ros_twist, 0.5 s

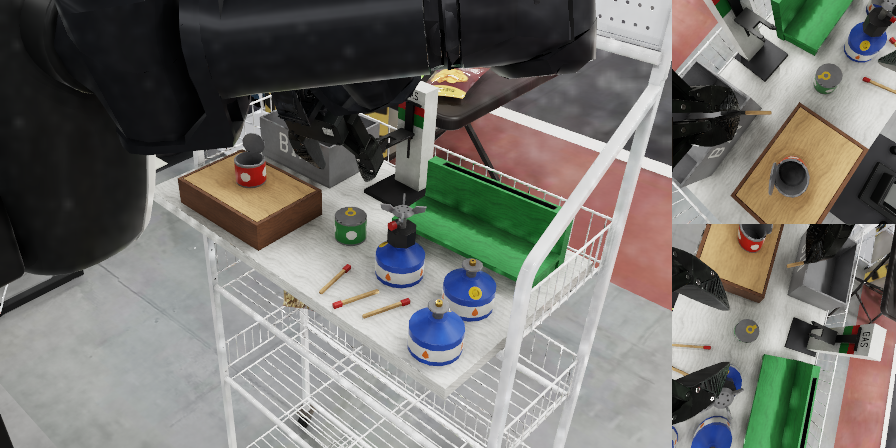R 376 -109 194, 46 11 -88, 23 -97 0, 69. L 487 69 176, 12 -19 -98, -54 81 -22, 4. Camera -295 -693 720, 61 55 -57, 67 -75 0

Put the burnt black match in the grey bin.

right_twist: {linear: {x: 0.019, y: 0.027, z: -0.087}, angular: {x: 0.00, y: -0.04, z: -0.06}}
right_gripper: {position: 0.068}
left_twist: {linear: {x: 0.086, y: 0.071, z: 0.000}, angular: {x: 0.00, y: 0.01, z: -0.11}}
left_gripper: {position: 0.000}
